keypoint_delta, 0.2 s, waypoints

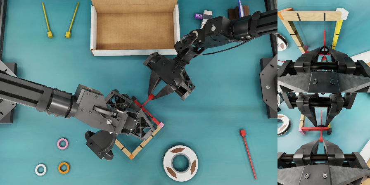R 41 722 149, -53 65 -55, -72 1 70, 11. L -9 725 98, 20 96 21, -73 0 69, 30. Camera 766, 0 98 21, 100 0 0

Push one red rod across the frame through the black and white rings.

R500500499491500508506500493 L500500500522500479478500521
